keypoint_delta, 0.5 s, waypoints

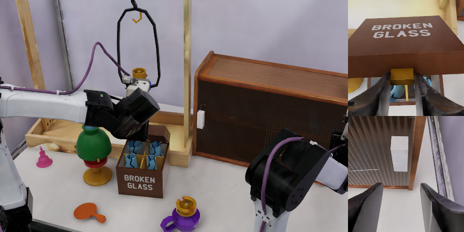R 462 700 858, 34 25 91, 94 -1 -35, 42. L -100 657 916, 15 45 88, 98 2 -18, 24. Camera 884, 0 55 83, 100 0 0

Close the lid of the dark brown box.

R500500500504500498496500502 L497565459492472514500475509
